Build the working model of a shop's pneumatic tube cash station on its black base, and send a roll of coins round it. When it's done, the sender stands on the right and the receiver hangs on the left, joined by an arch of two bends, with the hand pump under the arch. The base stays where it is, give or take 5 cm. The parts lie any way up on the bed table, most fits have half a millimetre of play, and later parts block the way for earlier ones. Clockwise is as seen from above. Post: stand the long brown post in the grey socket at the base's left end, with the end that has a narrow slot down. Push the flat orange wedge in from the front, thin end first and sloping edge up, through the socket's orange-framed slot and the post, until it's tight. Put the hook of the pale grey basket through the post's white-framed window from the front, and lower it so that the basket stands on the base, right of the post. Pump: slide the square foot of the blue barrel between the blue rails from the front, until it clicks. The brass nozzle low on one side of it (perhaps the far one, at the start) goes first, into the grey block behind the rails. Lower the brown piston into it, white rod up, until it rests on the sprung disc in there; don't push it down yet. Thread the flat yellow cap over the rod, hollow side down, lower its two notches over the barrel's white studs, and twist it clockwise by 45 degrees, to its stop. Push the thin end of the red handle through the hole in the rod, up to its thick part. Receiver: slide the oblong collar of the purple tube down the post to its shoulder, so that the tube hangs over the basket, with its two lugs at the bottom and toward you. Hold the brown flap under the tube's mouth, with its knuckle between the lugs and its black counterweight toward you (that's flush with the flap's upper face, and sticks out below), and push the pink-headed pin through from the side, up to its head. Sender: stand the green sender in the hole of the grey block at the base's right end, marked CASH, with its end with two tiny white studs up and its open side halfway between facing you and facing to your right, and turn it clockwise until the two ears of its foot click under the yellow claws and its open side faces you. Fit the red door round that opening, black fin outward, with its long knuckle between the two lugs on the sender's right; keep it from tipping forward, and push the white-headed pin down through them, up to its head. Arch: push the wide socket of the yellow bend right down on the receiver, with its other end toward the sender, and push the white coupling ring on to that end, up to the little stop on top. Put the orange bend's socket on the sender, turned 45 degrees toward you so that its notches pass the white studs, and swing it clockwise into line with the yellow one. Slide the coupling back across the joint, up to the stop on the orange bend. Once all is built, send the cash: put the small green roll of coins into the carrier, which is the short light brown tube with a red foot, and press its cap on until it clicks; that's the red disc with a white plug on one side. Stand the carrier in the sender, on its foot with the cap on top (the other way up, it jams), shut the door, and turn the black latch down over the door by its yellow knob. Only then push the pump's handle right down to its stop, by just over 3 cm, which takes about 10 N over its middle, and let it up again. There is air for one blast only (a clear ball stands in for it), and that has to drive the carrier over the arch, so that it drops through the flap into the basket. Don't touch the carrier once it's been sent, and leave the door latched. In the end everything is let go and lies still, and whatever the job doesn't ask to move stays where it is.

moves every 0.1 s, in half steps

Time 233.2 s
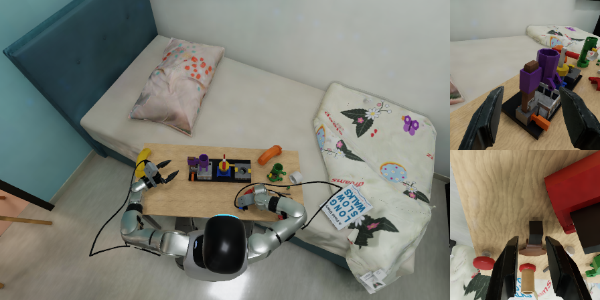C561 R552782332527596502486502599029e568720305 L450743362578501563563499422059e422728291

R510532507
R507520508503498499471
R503508508503498499471
R502500505501500498486
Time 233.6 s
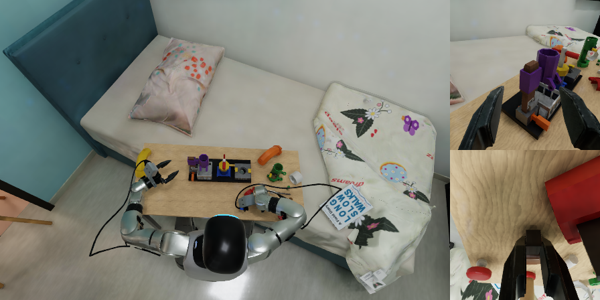C561 R553785333527596503485501599014e569722305 L450743362578501563563499422059e422728291

R503500504501500498487
R501502503501500498487
hold
hold
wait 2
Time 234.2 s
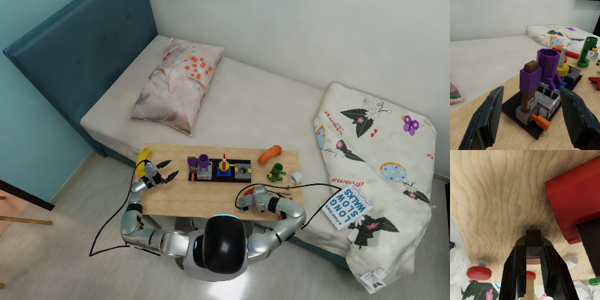C561 R553785333527596503486501599014e568722305 L450743362578501563563499422059e422728291

hold
hold
R502476501 L480518481486482502469
R502452501 L459536462473462504469
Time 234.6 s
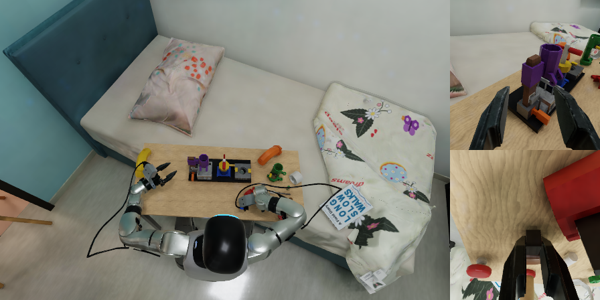C561 R554783333527596503486500599014e569721305 L447746359573506568568496427039e421725287

R497424501 L441554435456442507482
R496416500497496501490 L434556427452428507500
R496424498499498502490 L427558419446420509500
R496438494 L422558419449416508500
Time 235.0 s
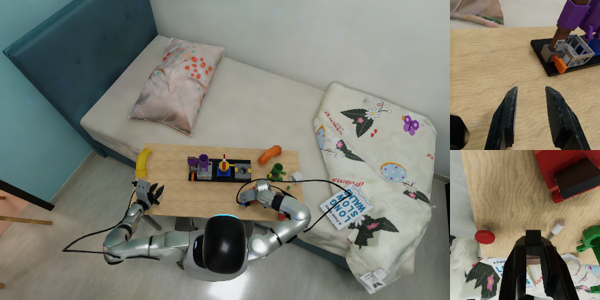C561 R554770334528596504486500599014e570714303 L432759343535540585594485469029e417709274

R496464494e499468493 L416562418448414510500
R495484497e494472499 L410566415445412511500
R499500493 L414564417448418510500e506476496
R499504493 L418562419453426510500e500498482
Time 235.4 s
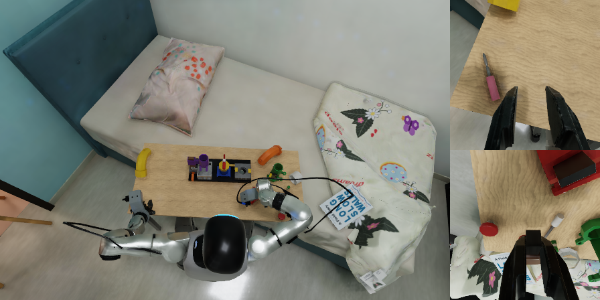C561 R554767333528596504486500599014e570710302 L417770328489568573597491523029e419699276

L438548436464444509500
R497496501 L453536450470460507500
R497496501 L472526462480476504500
R497496501e495488502 L483518471488488501500e497508483
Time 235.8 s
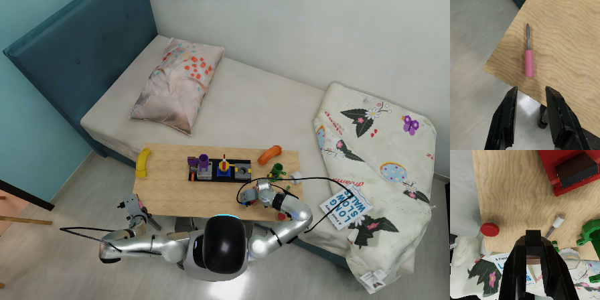C561 R554766333527596504486500599014e569709302 L411775322473577557590499544029e419699274

Re495488502 L493510483496496500500e498508481
L494506490
R499502497 L494504490
L492504489
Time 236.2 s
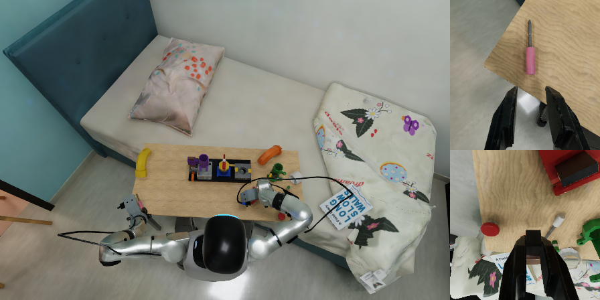C561 R554766333527596503486500599014e569708302 L411776322473578557589498545029e418700272

L494504490
L494504490
L494506490
L495506488
L493506487
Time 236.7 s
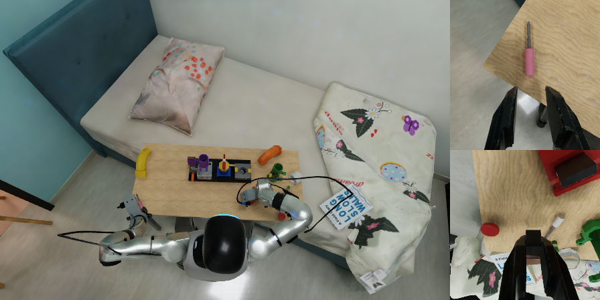C561 R554766333527596503486500599014e569708302 L411775322473577557589498545029e418700272

L494506486
L493506487
L494504490
L494504490
L494510495498496504500
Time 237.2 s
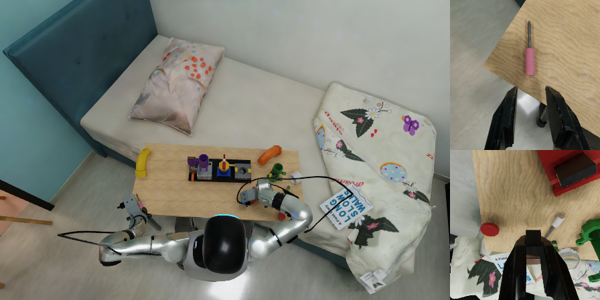C561 R554766333527596504486500599014e569708302 L411775322473577557589498545029e418701272

L493516501
L493524501496496503500
L490528493495496502500e496542473
L490528493495496502500e498542472
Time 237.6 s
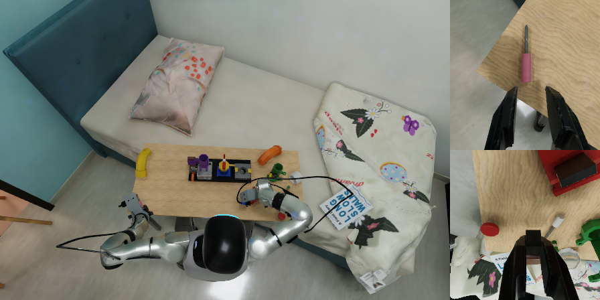C561 R554766333527596504486500599014e569708302 L411778324472577557588497548029e418706270

L490524497496496504500
L490516506497500505500
L490522497
L489522495
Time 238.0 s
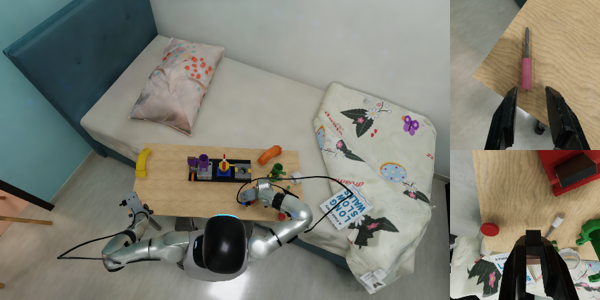C561 R554766333527596504486500599014e569708302 L410780327470577557588498548029e417711269

L491522496e503530486
L491520496e504532484
L489518499
L488512505
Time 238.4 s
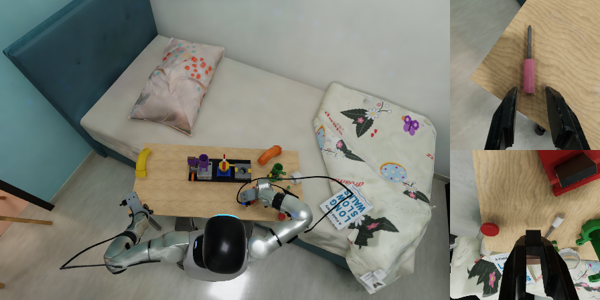C561 R554766333527596504486500599014e569708302 L409783328470577557587498549029e418715268

L489516504
L494516495496500503471
L496512491496500503471
L496508489497500501485
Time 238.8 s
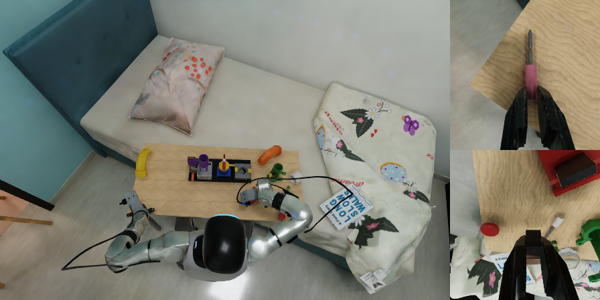C561 R554766333527596504486500599014e569708302 L408784329470577557587499549011e418717268

L497508492497500501490
L497508492497500501490
L498508490497500501490
L498508490
L498508490
L498508490
L498508490
L498508490
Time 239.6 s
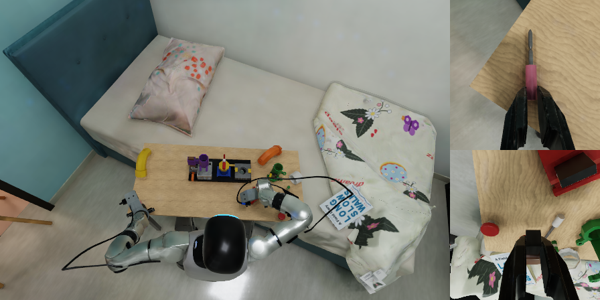C561 R554766333527596504486500599014e569708302 L408784329470577557588499548011e418717268

L498508490
L499506493
L501506494
L501506494
L501506494
L501506494
L501506494
L501506494
L501504494
L501504494
L502504496
L500504496
R469504509500476500490 L502478496501502503490
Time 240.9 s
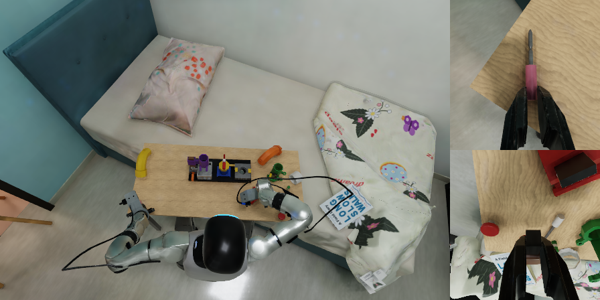C561 R553766333527596504484500599014e568708303 L408784328470576557588499548011e418717268

R436506517501452498490 L504454500503504504490
R393506527506428496490 L522440522518524522490
R369506533510420494490 L538434555535542538490
R354504537514416494490 L550444561542558555490
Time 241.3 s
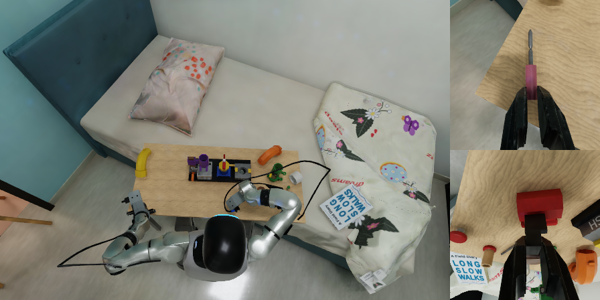C561 R533768337525595518443500582014e558708313 L411777330468567567593510534011e418714267

R353502539514418494490 L554454554541562561490e506544487
R359500541517422493490 L560458555546566565490e507552490
R360498544517424493490 L561458553546568570490
R381496541516436495490 L564458552547572572490
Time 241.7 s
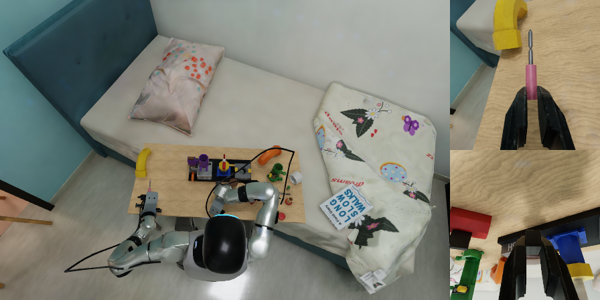C561 R506769343515592535410498544014e540708321 L420770340480535591591542504011e419722266

R398496539515446496490 L565460548545572572490
R413494535513454497490 L568462547545572572490
R415494531513456497490 L570464544543572571490
R421492537513464496490 L569468541543572571490
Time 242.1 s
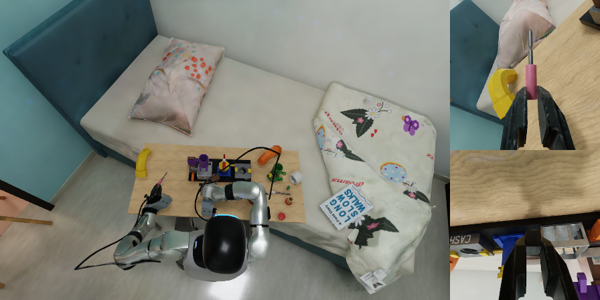C561 R489769347505590544401499514013e528709321 L431764350513507599562578487011e420728272

R424492540514470494490 L565470539544570569490
R447490556512482495490 L564472537542570568490
R472490569509492496490 L564474534539568569490
R496492574506500496490 L555480528534560562490
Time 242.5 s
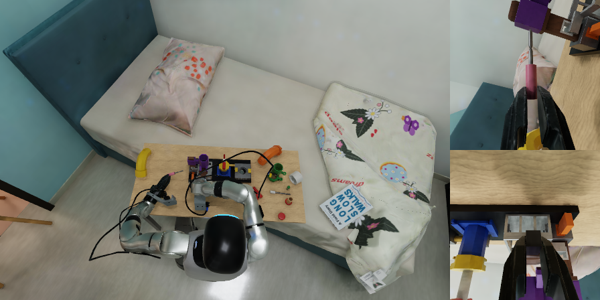C561 R479768354501588548400501501013e519711320 L443758358553495585518598494011e422731286

R507496571505502498490 L547484523530554553490
R512496548 L532490516521540539490
R513496529 L523494512514530530490
R511498514 L512496504508516515490
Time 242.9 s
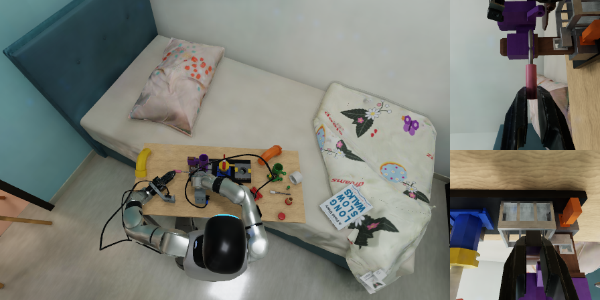C561 R479768360501587549400500501013e517713320 L449757361572501569494600505011e424729296

R508498511 L505492503504508504490
R509498509 L502490501
R509498509 L503486504
R509498509 L504484504
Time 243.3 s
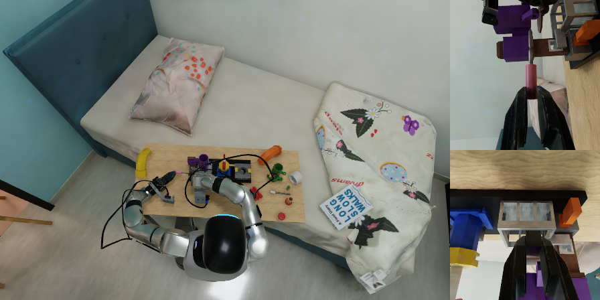C561 R479768360501587549400501501013e517713320 L449758360573502568492599506011e425729297

R509498509 L506484505
R509498509 L506484505
R509498509 L506484505
R509498509 L504484506
R509498509 L504484506
R509498509 L504484506
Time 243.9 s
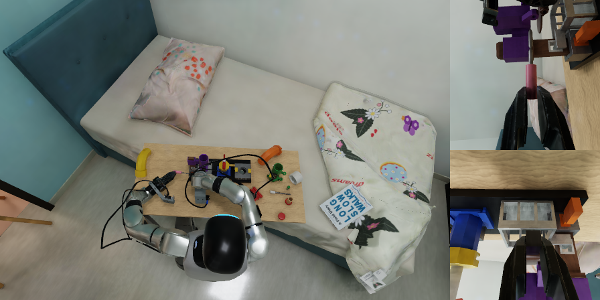C561 R479768361501587549400501501013e517713320 L449758360573503568491599505011e425729297

R507498508 L504484506
R507498508 L504484506
R508496506497504501490 L504484506
R506494505494506504490 L504484504
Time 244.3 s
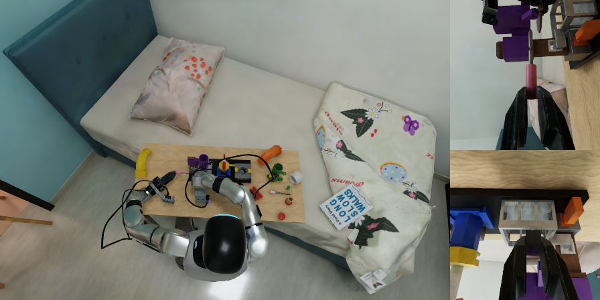C561 R479768361501587549400501501014e517713320 L449758361573503568492599505011e425729297

R505494503494506504490 L504484504
R505496503496504503490 L504482504
R505498503 L504484504
R504498504 L504484504
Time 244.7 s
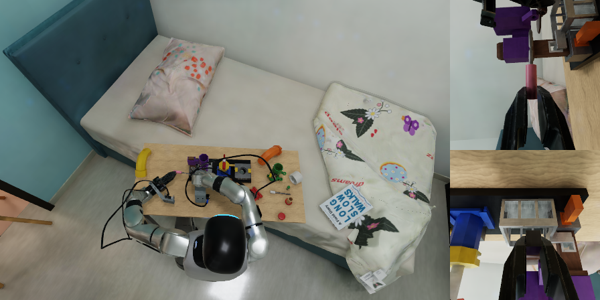C561 R479767361501588547400500502014e517713320 L449758360573502568492600506011e425729297

R504498504 L502484505
R504498504 L504484506
R504498504 L502484505
R504498504 L502484505
R504498504 L504484506
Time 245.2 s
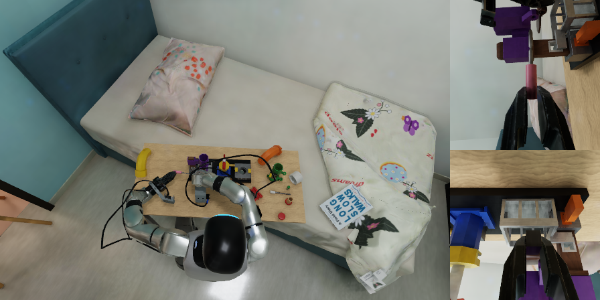C561 R479767361501588547400500502014e517713320 L449758360573502568492600506011e425729297

R503498504 L504484506
L504484506
L504484506
L504484506
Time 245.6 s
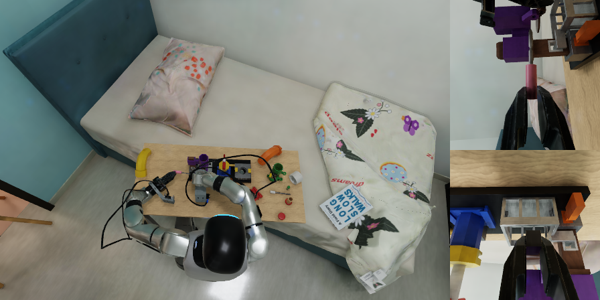C561 R479767361501588547400499503014e517713320 L449757361573502568492599506011e425729297

L504484504
L503486504
L501488503
L499492502
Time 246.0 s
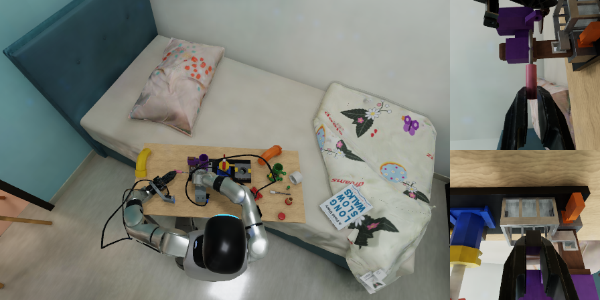C561 R479767361501588547400499503014e517713320 L450757361574501567493600506011e425729297

L499492502
L498490504
L498492504
L499492502
L499492502
L501492503
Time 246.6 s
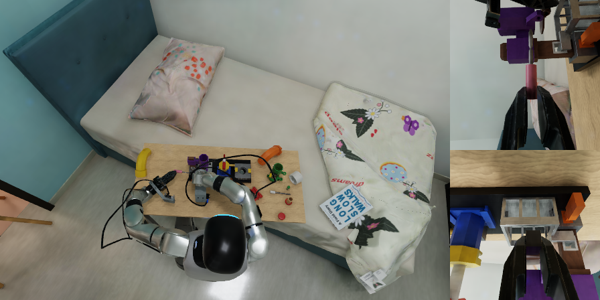C561 R479767361501588547400499503014e517713320 L450756361574501567493600507011e425729297

L499494502
L499494502
L498492504
L498492504
L498494504
R500494500 L499494502
R500488500 L499494502
R501484498 L499492502
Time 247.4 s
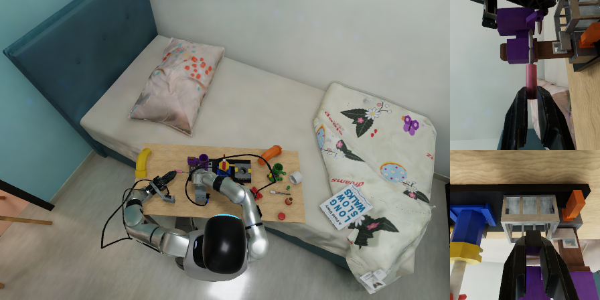C561 R480766362502588548400500503014e517712320 L450756361574501567493600506010e425729297

R499482497 L498492504
R499488497 L498494504
R499496497 L496494503
L499494502
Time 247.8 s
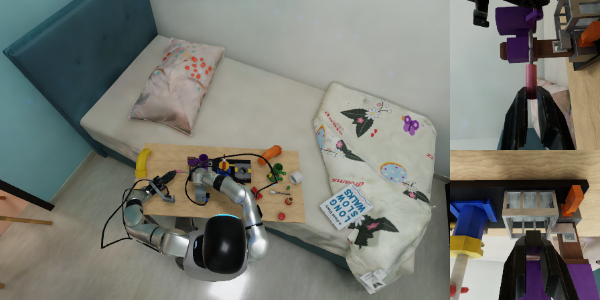C561 R480764362502588548400500503014e517711320 L449756361574501568493600506010e425729297

L502494501
L501494503
L499494502
L496494503
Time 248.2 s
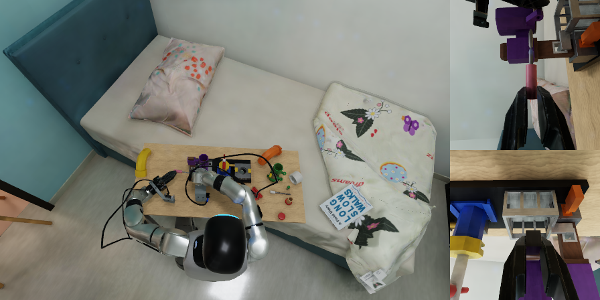C561 R480764361501588547400500503014e517711320 L450756361574501567493600506010e425729298

L499494502
L499494502
L499494502
L499494502
L499494502
L499494502
L499494502
L499494502
L512514521496498496490
L523532538488496492490
L531536531487496494490
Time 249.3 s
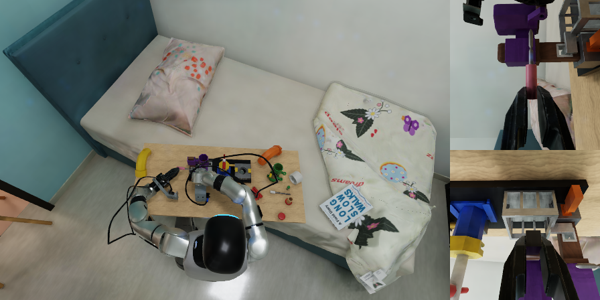C561 R480764361501588547400500503014e517711320 L453758366573499568497600505010e428731301

L532530512488496501490
L523514503
L518498504
L504498504
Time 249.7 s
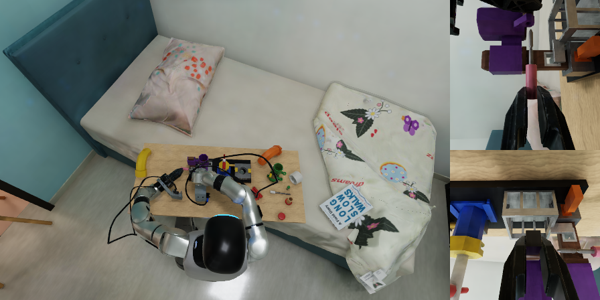C561 R480764361501588547400500503014e517711320 L456761366572503569496600500010e429732301

L504498502
hold
hold
R498500499
R499500497500502500490
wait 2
